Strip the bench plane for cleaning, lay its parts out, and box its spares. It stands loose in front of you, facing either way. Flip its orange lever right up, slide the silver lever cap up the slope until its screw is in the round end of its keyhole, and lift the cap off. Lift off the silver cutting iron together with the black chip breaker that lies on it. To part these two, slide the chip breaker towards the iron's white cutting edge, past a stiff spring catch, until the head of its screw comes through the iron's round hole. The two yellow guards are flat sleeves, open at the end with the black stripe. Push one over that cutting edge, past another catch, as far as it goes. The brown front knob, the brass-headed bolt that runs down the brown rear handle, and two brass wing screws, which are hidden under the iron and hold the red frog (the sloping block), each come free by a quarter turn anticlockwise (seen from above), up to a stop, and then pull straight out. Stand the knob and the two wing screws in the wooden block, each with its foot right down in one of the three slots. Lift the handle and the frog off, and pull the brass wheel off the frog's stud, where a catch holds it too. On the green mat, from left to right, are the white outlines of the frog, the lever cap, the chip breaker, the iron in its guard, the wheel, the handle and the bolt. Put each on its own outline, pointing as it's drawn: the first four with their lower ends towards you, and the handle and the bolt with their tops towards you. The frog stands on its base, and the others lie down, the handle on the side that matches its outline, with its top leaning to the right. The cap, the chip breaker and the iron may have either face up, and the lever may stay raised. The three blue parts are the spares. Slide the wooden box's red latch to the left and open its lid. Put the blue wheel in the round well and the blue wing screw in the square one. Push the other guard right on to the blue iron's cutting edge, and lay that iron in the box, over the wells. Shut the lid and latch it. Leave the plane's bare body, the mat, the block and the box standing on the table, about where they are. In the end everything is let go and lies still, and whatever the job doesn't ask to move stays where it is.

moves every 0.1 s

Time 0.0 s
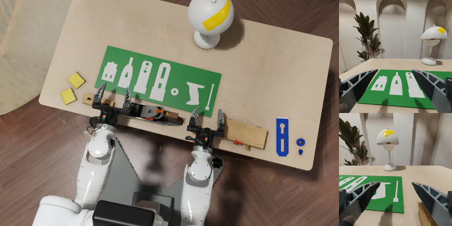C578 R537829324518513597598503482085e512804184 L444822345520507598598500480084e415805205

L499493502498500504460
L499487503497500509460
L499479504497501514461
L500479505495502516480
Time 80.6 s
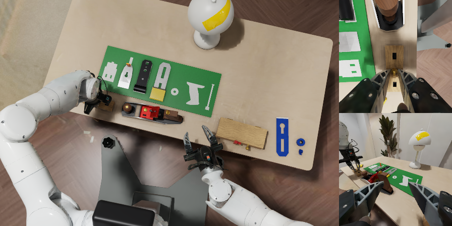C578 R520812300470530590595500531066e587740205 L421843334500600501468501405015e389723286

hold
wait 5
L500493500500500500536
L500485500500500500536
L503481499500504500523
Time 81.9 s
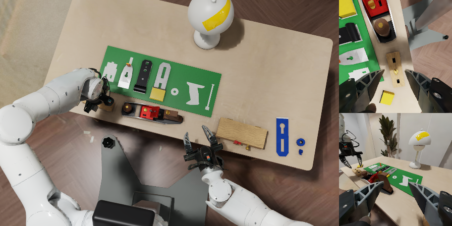C578 R520812300470530590595500531066e587740205 L428833332500600501449500414050e390716285

L525490494500518500500
L522494494500518500500
L521495495500518500500
L519496495500518500500
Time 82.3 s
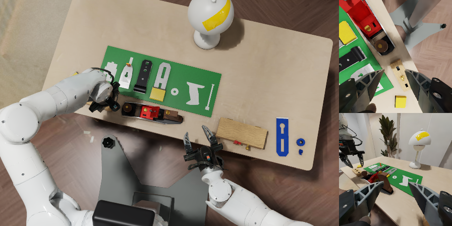C578 R520812300470530590595500531066e587740205 L437831330500600501428500430050e395714286

L518497496500518500500e506501503
L516498496500518500500e504502502
L516499495500518500500
L514499495500518500500
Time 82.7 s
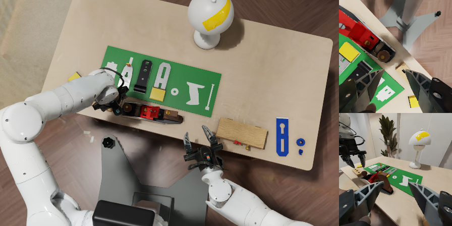C578 R520812300470530590595500531066e587740205 L443830328500600501413501451050e398714287

L514499496499518500500
L512498497500518500500
L512498498501518500500
L511499497500518500500
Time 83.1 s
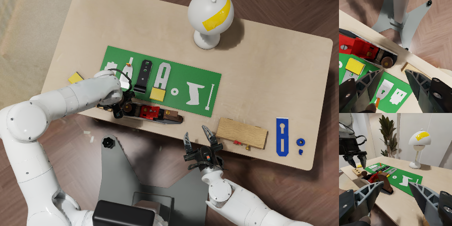C578 R520812300470530590595500531066e587740205 L448829327500600501403500476050e401713288

L511499498500516500500
L507499499500510500500
L506500499500510500500e500504501
L507500499500512500500e500504502
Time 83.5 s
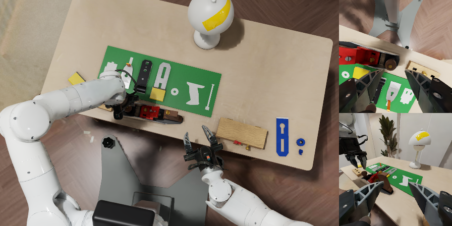C578 R520812300470530590595500531066e587740205 L451829326500600501400500494050e402713288

L507500498500510500500
L506500499500511500500
L507500498500514500500
L505500499500508500500
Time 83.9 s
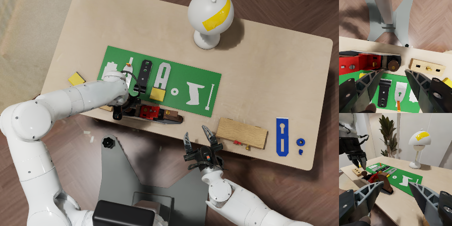C578 R520812300470530590595500531066e587740205 L453829326500600501401500510050e403713289

L502500499
hold
hold
L501510499
L501517499500501500500
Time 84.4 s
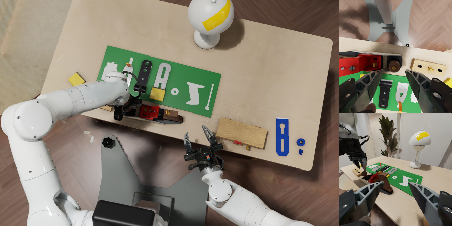C578 R520812300470530590595500531066e587740205 L453831326501600501401501511050e404715289

L501516498
L500513499
L500512500
L499511500
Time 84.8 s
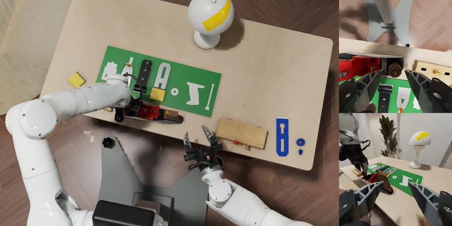C578 R520812300470530590595500531066e587740205 L454836326501600501401501512050e405718291

L499509500
L499508500
L499508500
L500508500
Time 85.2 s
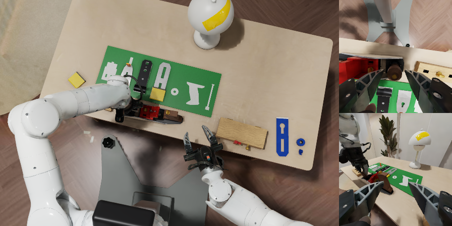C578 R520812300470530590595500531066e587740205 L454839326501600501401501512050e406720291

L500506500
L500503500
hold
hold
hold
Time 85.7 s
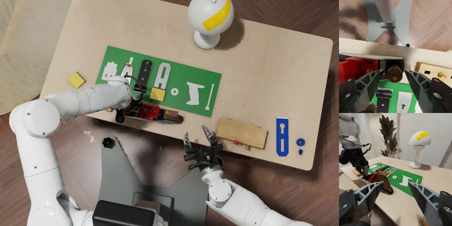C578 R520812300470530590595500531066e587740205 L454840325501600501401500512050e406721292

L499500501500500500471
L499500500500500500471
L500500500500500500482
L500500500499500500488
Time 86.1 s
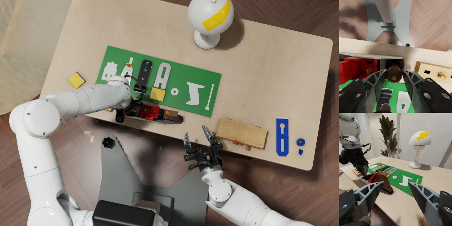C578 R520812300470530590595500531066e587740205 L454840326501600501401500512034e406721292

L500500500499500500488
L500500500500500500488
L500500499500482500490
L500500499500464500490
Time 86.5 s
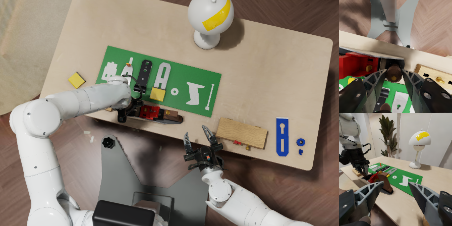C578 R520812300470530590595500531066e587740205 L454840326500600501400500493034e406721292

L500500499499459499490
L500500499499458499490
L500500500500458500490
L500500499500458500490e486515499
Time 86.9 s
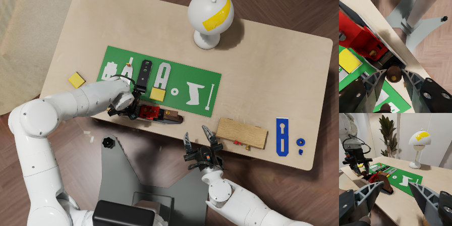C578 R520812300470530590595500531066e587740205 L454840326500600501423501436034e404724291

L500500499499458499490e483518499
L501500499499458498490
L502500499499458499490
L502500499499458499490
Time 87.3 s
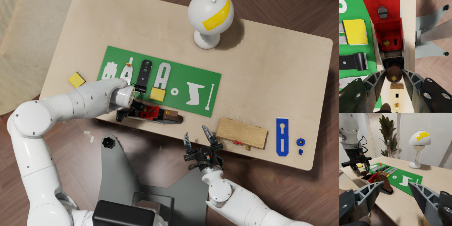C578 R520812300470530590595500531066e587740205 L453840325500600501477500403034e399730291

L501497500500476499490
L501494500500494499490
L502486500
L501478500
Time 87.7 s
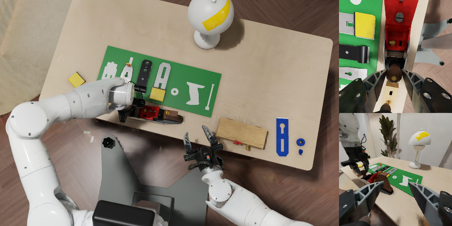C578 R520812300470530590595500531066e587740205 L453837325500600500489500401034e396731290

L501484502
L501494502
hold
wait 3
L489494504500502500490
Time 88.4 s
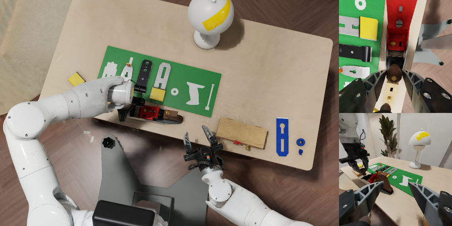C578 R520812300470530590595500531066e587740205 L453834325500600500489500401034e395729290

L477490506500504500490
L468488509501504501490
L466488508501504501490
L468489508501504501490
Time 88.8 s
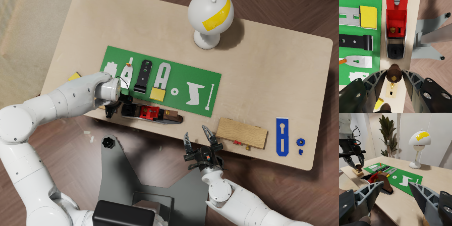C578 R520812300470530590595500531066e587740205 L441830328500600501483501402034e389724286

L481494506
L485500504500502501490
L484504504500503501490
L482504505500502501490
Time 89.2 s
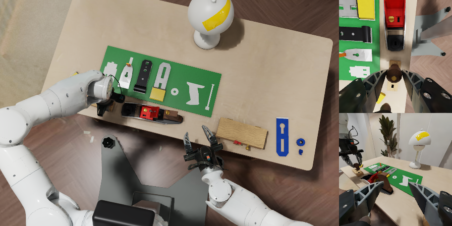C578 R520812300470530590595500531066e587740205 L434830329499600501479500402034e386723284

L485503504500502500490
L490502504
L494504502
L498506501
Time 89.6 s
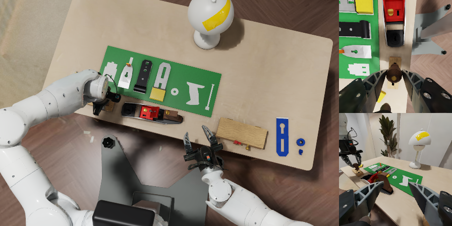C578 R520812300470530590595500531066e587740205 L431831330499600501478501403034e384723284

L499509500
L499509501
L500508500
L500506500
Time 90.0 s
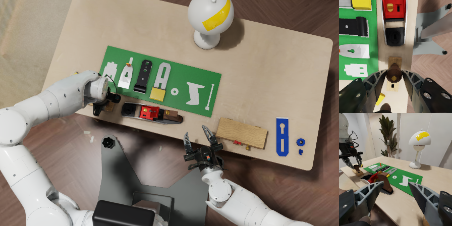C578 R520812300470530590595500531066e587740205 L431834330499600501478501402034e385725284

L501503500
hold
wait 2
L500503501
L500505501501501500490
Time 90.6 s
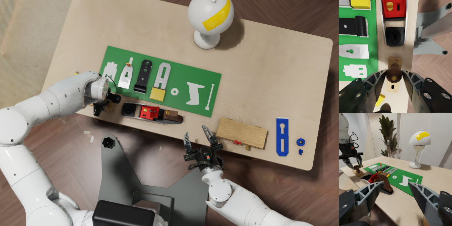C578 R520812300470530590595500531066e587740205 L431835331499600501478501403034e385726285

L500506500
L500505500
L500505500
L500504500
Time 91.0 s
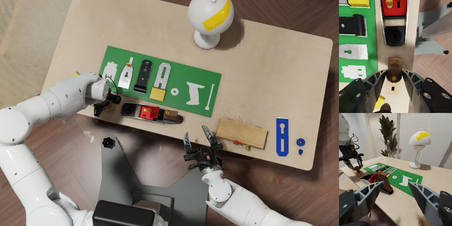C578 R520812300470530590595500531066e587740205 L431837331499600502477501403034e385727285

L500503500
L500502500
L500503500
L500503500
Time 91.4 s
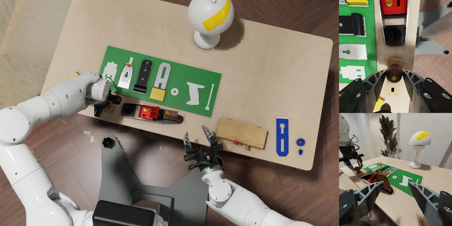C578 R520812300470530590595500531066e587740205 L431838331499600502477501403034e385727285

hold
L500500500
hold
L500499500
hold
L500500500500500500514
L500500500500500500512
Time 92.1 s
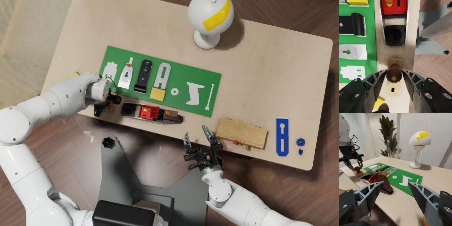C578 R520812300470530590595500531066e587740205 L431838331499600502477501403040e385727285

L500499500500500500509
hold
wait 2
L500491499
L500483499
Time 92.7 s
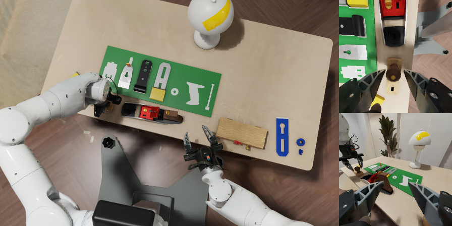C578 R520812300470530590595500531066e587740205 L431836330499600501477501403045e385726285

L499478501
L499478501
L499487502
L500495502
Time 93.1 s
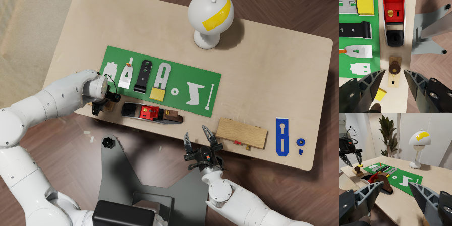C578 R520812300470530590595500531066e587740206 L431829330499600502477501403045e384722283

hold
hold
R489505503500500500460 L506495499500504500470
R479510505500500500460 L512491498500509500470
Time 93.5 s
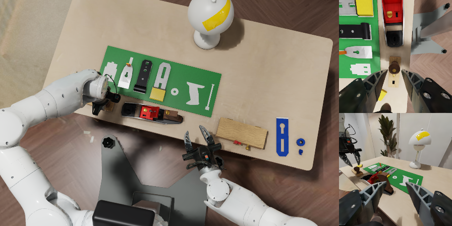C578 R517813301471530591595500531044e586742210 L432828330499600501473501404026e384722283

R469513506500499500460 L520493498500513500481
R468515507500499500466 L524497498500514500500
R470514506500499500478 L523499497500512500500
R470514506 L520501497500512500500
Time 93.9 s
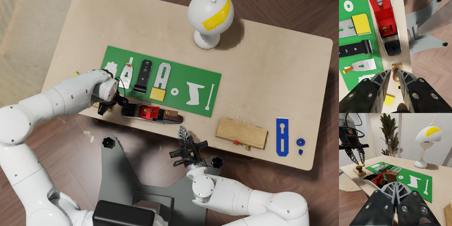C578 R505819303471530591595499531000e581748227 L441827329499600502456501410015e389720286

R468514507e484524528 L520502497500513500500
R470513506e485523521 L518502498500512500500
R472514506 L519503498500514500500
R469515507 L520504497500516501500
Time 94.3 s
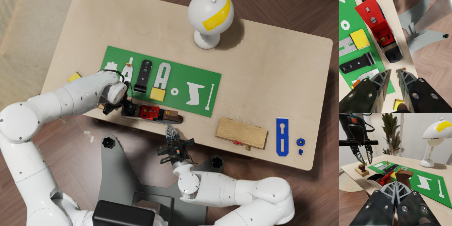C578 R493824306470530591595500531000e575756237 L449828328499600502439501421015e394720288

R478510505 L514503498499511501500
R492504502 L514503498499511500500e508505504
R501502501 L516503499500515500500e509506504
L520504496500518499500
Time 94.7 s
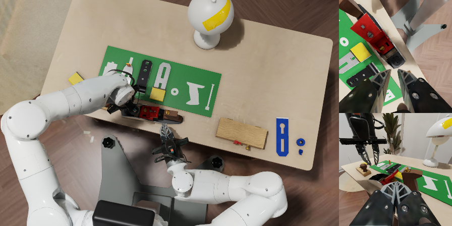C578 R489826307470530590595500532000e571760240 L455829327499600501424500435015e399721290

L518504498500518500500
L516504498500518500500
L515504498500519500500
L514504498499518500500
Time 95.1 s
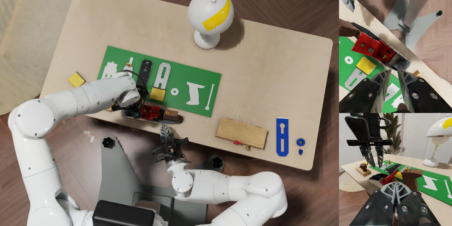C578 R489826307470530590595500532000e571760240 L461830326500600501409500458015e404721291

L513504498499518500500
L512503499500518500500
L512503499500518500500
L512504498500518500500
